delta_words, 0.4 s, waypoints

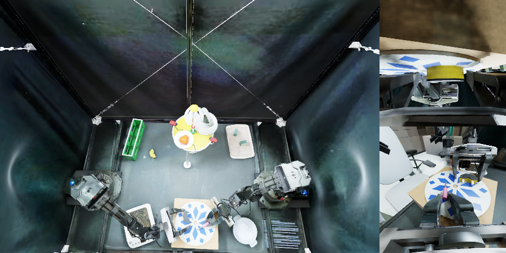R 97 1147 28, -77 29 -57, -60 1 80, 13. L -7 1143 50, 79 54 30, -34 -2 94, 67. Camera 1250, 1 90 43, 100 -1 0

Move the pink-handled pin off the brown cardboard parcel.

R left 2 up 11 near 1 tipleft 1 close 13 L right 9 up 18 away 3 tipnear 1 ccw 1 tipright 2
